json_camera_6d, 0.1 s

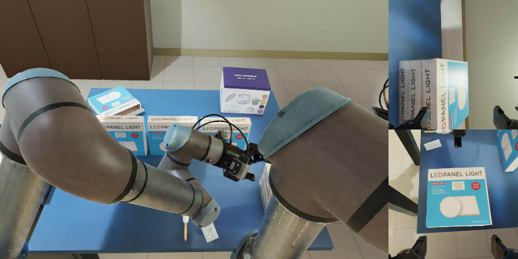R 453 88 786, -35 67 65, 4 -69 73, 87. L 212 124 840, 87 34 36, 50 -61 -61, 88. Camera 837, 4 -72 -69
{"right": {"position": [0.453, 0.088, 0.786], "rotation": [-0.937, -0.277, -0.215, 0.035, -0.685, 0.728], "gripper": 0.087}, "left": {"position": [0.212, 0.124, 0.840], "rotation": [-0.008, -0.710, 0.704, 0.496, -0.614, -0.614], "gripper": 0.088}}

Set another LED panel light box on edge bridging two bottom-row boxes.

{"right": {"position": [0.453, 0.088, 0.786], "rotation": [-0.937, -0.276, -0.214, 0.036, -0.685, 0.728], "gripper": 0.087}, "left": {"position": [0.208, 0.128, 0.833], "rotation": [-0.017, -0.691, 0.722, 0.479, -0.640, -0.601], "gripper": 0.087}}
